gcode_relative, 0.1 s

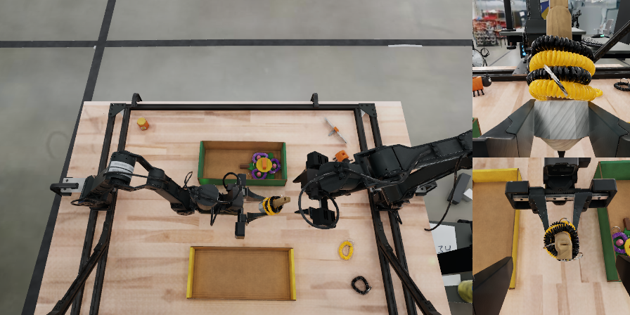R -51 -145 240, -1 65 -76, 100 -1 -2, 80. L -46 -69 120, -3 -100 -4, -100 3 0, 36. Camera -301 6 1047, 41 1 -91, 0 -100 -1

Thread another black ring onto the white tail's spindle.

T1 G91 G1 X-0.2 Y1.1 Z-1.8 A0.0 B0.0 C0.0 S80.2
T2 G91 G1 X0.0 Y0.0 Z0.0 A0.0 B0.0 C0.0 S0.0
